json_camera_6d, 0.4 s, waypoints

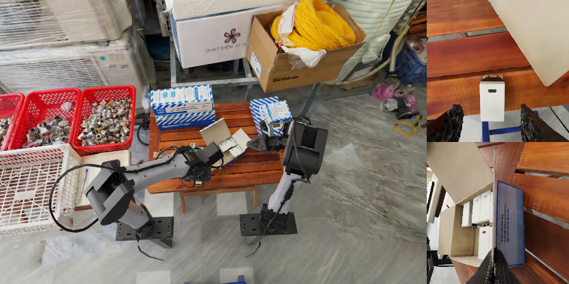R 150 11 1037, -85 6 52, 52 6 85, 1. L -58 129 971, 1 26 96, 100 4 -2, 46. Camera 983, -1 -48 -88
{"right": {"position": [0.150, 0.011, 1.037], "rotation": [-0.023, -0.996, 0.082, 0.519, 0.058, 0.853], "gripper": 0.001}, "left": {"position": [-0.058, 0.129, 0.971], "rotation": [0.043, -0.964, 0.263, 0.999, 0.038, -0.024], "gripper": 0.046}}

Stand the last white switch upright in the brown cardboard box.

{"right": {"position": [0.150, 0.011, 1.037], "rotation": [-0.023, -0.996, 0.082, 0.519, 0.058, 0.853], "gripper": 0.000}, "left": {"position": [-0.056, 0.135, 0.982], "rotation": [0.040, -0.964, 0.262, 0.999, 0.034, -0.030], "gripper": 0.046}}
